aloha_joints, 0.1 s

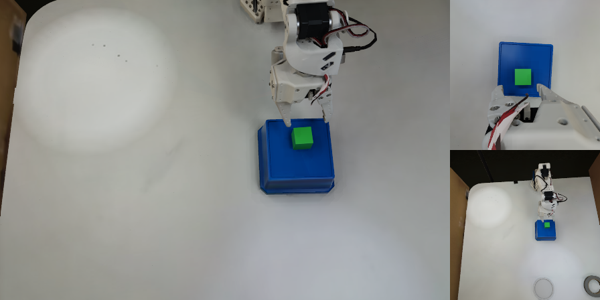R joints 0 13 -20 80 93, 262 3 103, 31 -2 -95, -2 -100 1, 42. Camera 474 -108 610, -33 0 -94, 8 100 -3
[0.003, 0.219, -0.351, 1.396, 1.623, 0.37]

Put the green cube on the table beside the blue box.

[-0.007, 0.328, -0.376, 1.362, 1.606, 0.37]
